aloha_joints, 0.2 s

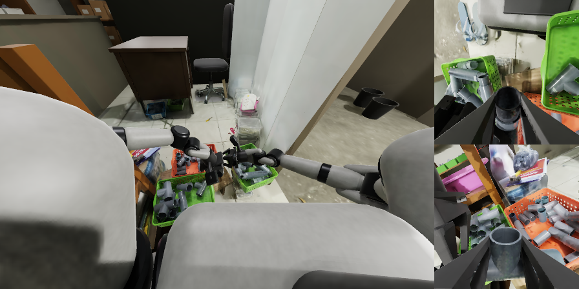R joints -25 46 -56 -103 46 5 -40, 424 48 218, 3 97 -25, 92 -12 -36, 38. L joints -57 54 -79 -111 -37 -33 -41, 350 45 213, -10 -42 -90, -14 91 -40, 29. Torso joints 200. Base. Camera 64 60 700, 69 -1 -72, 0 -100 1
[-0.991, 0.949, -1.377, -1.932, -0.645, -0.567, -0.712, 0.32, -0.434, 0.803, -0.973, -1.805, 0.806, 0.080, -0.704, 0.42, 0.200, 0.000, 0.000, 0.000]

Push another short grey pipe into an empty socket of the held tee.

[-0.981, 0.920, -1.363, -1.893, -0.644, -0.582, -0.717, 0.00, -0.432, 0.803, -0.976, -1.804, 0.806, 0.076, -0.712, 0.00, 0.200, 0.000, 0.000, 0.000]
